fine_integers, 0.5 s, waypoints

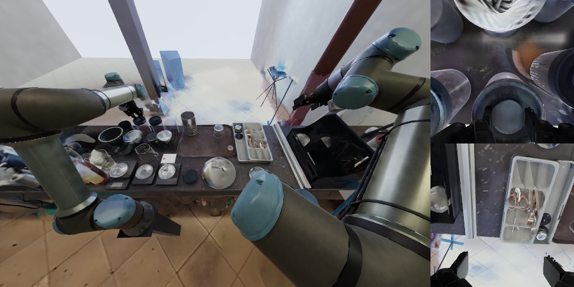R 377 -443 422, 47 0 -88, -2 100 -1, 88. L 655 568 145, 1 0 -100, 0 100 0, 42. Camera -115 -1 755, 64 -3 -77, -3 -100 2
37662,-44335,42151,-324,26546,-94,8759,65484,56781,14472,64,31339,-73,4207

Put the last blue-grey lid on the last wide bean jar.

37112,-43845,41101,-1237,26535,48,4821,65580,56789,14431,64,31306,-68,5556
